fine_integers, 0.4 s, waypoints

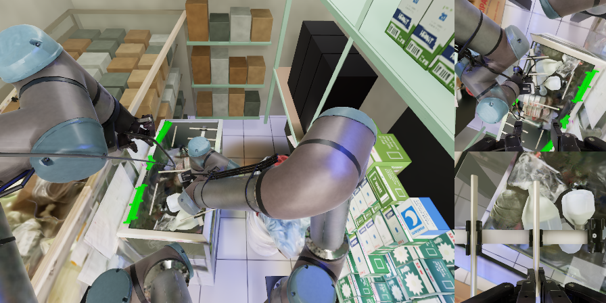R 404 52 33, 0 1 -100, 93 36 0, 6. L 279 172 483, 37 -13 -92, -24 94 -24, 36. Camera -110 -31 894, 66 -2 -75, -2 -100 1
40390,5205,3292,-17813,-25846,-116,611,27855,17151,48297,-3980,27387,-2706,3643

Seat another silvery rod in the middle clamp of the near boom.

40333,5164,2887,-17810,-25847,-98,0,27858,17147,48303,-3987,27379,-2709,3614
